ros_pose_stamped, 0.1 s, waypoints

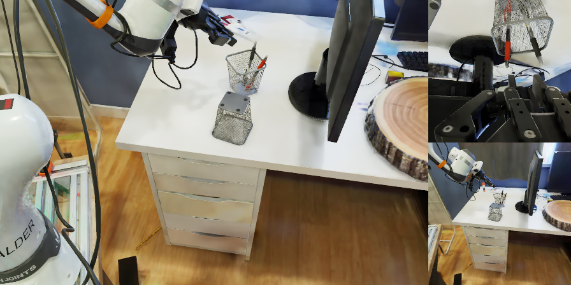R 489 463 210, 74 6 -67, -2 100 7, 25. Camera 251 -308 745, 16 62 -77, 97 -25 0
pose: {position: {x: 0.4893, y: 0.4634, z: 0.2102}, orientation: {x: 0.006, y: 0.915, z: 0.038, w: 0.402}}
gripper: {position: 0.0255}

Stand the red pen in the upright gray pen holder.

finished: true
